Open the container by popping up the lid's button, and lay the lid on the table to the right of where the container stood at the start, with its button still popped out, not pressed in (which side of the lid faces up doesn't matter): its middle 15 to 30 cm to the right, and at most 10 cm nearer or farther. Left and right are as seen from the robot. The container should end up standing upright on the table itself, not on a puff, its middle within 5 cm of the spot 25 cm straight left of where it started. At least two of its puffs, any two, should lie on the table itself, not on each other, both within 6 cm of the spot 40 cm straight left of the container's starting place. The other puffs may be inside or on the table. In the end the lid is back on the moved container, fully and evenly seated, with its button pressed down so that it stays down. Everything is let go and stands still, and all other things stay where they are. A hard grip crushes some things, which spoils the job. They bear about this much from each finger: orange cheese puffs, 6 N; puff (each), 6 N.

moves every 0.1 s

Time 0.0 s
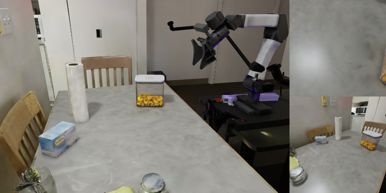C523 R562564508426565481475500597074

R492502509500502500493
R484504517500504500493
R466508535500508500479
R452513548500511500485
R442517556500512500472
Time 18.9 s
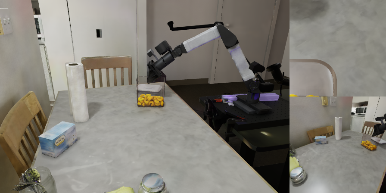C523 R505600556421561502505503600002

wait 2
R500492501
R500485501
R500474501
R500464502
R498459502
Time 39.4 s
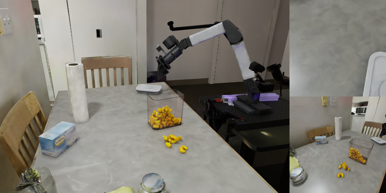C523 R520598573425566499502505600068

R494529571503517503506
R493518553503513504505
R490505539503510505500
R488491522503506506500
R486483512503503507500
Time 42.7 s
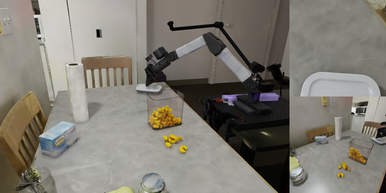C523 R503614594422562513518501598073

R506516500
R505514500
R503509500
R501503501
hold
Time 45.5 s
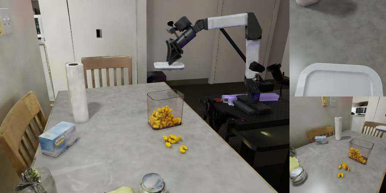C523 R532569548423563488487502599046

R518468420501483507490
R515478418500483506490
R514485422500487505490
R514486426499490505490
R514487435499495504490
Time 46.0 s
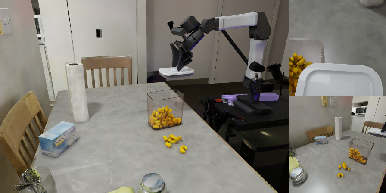C523 R539569511431565468460503592046

R512487441499498504490
R510485455500499504490
R508486466500498504490
R504485484499500505490
R500485496499502505490
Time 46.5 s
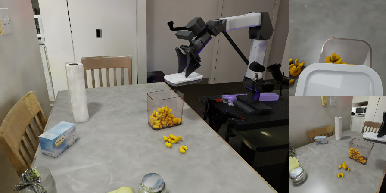C523 R543570493435567463453503588046

R498485501499503505490
R498485502499502505490
R498485501498502505490
R498485501498502505490
R498485500498501505490
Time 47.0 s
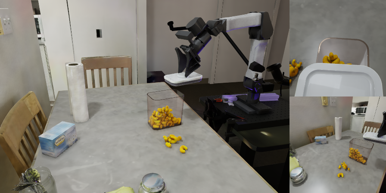C523 R543570494434567465455502589046

R498485500499501505490
R498485500499500505490
R498487500499500504490
R498490500499500503490
R498494499
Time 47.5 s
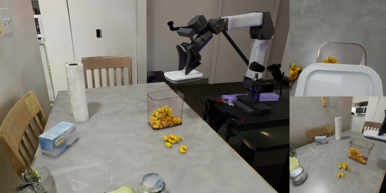C523 R543567494432564465455501589046

R498496499
R498497499
R498497499
R498498499
hold
hold
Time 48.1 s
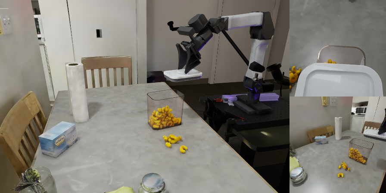C523 R543566494431563465455501589046

R500502500
R500502500
R500502499
R500502499
R500502500
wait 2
R493506496
R486511493
R475518489
R467525486500501500490
R463528484
R463526483
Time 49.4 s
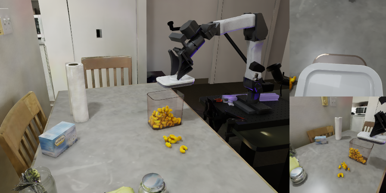C523 R533573490432565465455502590046

R468522484
R473519487
R483518491500502502490
R490520495
R495522496
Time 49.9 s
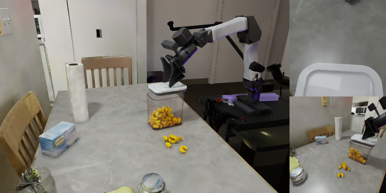C523 R525579487430562465456501590046

R498528498
R500536498501501497490
R500539498501501496490
R499534498501501496490
R502532499502501496490
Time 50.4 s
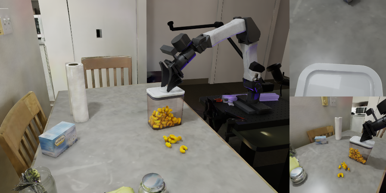C523 R523585486429561464456501590046

R503526500502501496490
R504520500502501497490
R504518500502501497514
R504518500502501497514
R505519500502501497514
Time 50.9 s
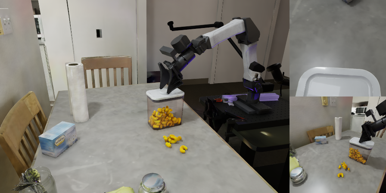C523 R522585486429560465456501590062

R507521500502500495500
R509523501502500494500
R509520502502500494500
R506516502502501495500
R506504503502500495500
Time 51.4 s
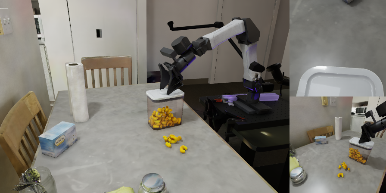C523 R522587485428560464456501590060

R506493503502500495500
R506479503502500495500
R504464502501500497500
R501465501
R500471500
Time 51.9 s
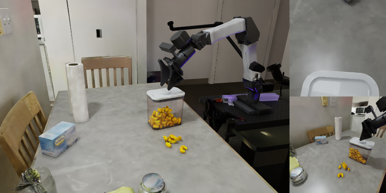C523 R523581485430563466457501590060

R503484501
R503488501
R501486500500500501460
R499484500499500502460
R498484500499500502466
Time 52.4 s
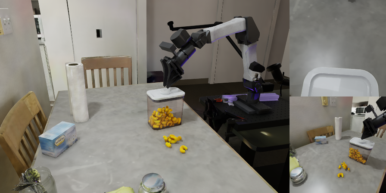C523 R524581486432565466457502590025

R498487499499500502487
R499492500499500502507
R500496500
R501498500
R501498501
R501498501
R501498501
R501498501
R501498501
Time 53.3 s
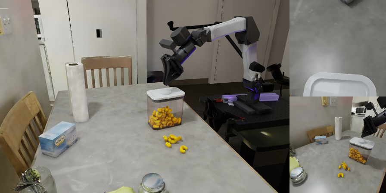C523 R523578486431564466457501590012

R501498501
hold
hold
hold
hold
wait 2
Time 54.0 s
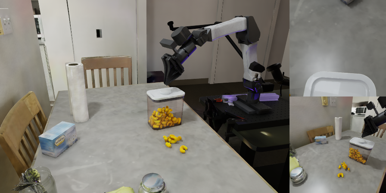C523 R524577486430563466457501590012

R496507500501500500500
R493515499
R497530500502500497500
R500545501502500494500
R526577510508500479500
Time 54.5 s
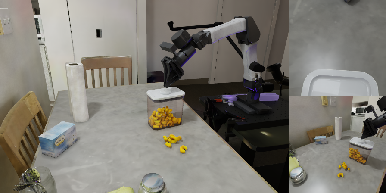C523 R524582486431564466457502590012

R548603518513500465500
R552599519513500463500
R562606523515500458500
R562603523515500458500
R561597522515500460500
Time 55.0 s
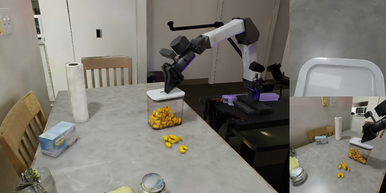C523 R525588486433566466457502590012

R556586520513500463500
R551579518512500466500
R529542511508500479500
R508505503503500493500
R510487503503499493500
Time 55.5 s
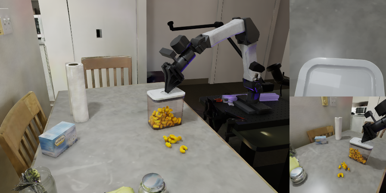C523 R525587486433567467457502590012

R512470505502499494500
R526463512502499496522
R538459517501499499522
R555464524501499500540
R562471529501499499529
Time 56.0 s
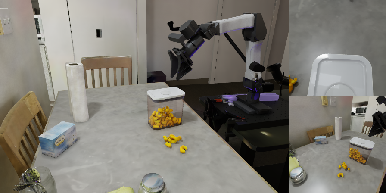C523 R536570491431565466457502590056

R549485526501499498528
R533494519501499497508
R517506509502498496505
R510514503502498494500
R507515501502498494500
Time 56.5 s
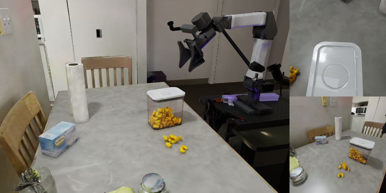C523 R546564497429562467458501591074

R506512500502498494500
R505511500502498495500
R505511500502498495500
R504509500502498496500
R502508500501498497500
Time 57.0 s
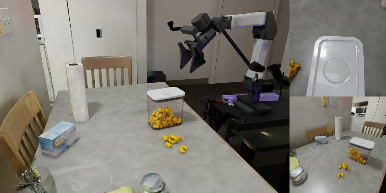C523 R547565497431564467457501590074

R500506500
R499505500
R498504500
R498502501
hold
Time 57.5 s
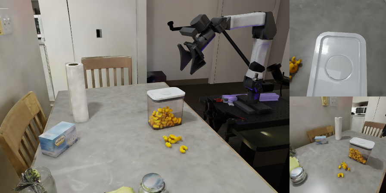C523 R547567497433566466456502590074

hold
hold
hold
hold
hold
